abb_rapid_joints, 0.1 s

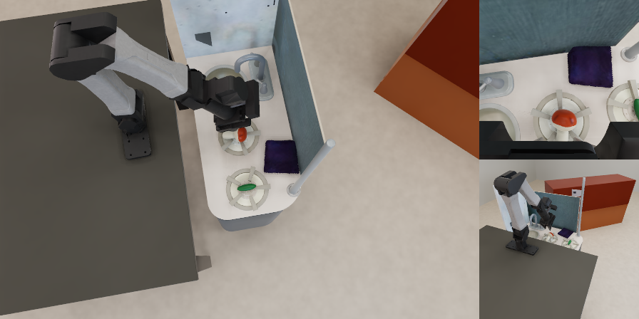R joints -9 84 30 -4 0 1, 274 -44 108, 53 -8 -85, -18 -98 -2, 42. Camera 217 -414 1069, 5 26 -96, 98 -20 0
MoveAbsJ [-9.5,83.7,30.2,-4.4,-0.3,1.4], vmax, fine, tool0;
g_MoveTo 41.9;

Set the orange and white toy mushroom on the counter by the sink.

MoveAbsJ [-9.8,85.5,28.4,-4.5,0.9,1.9], vmax, fine, tool0;
g_MoveTo 41.7;
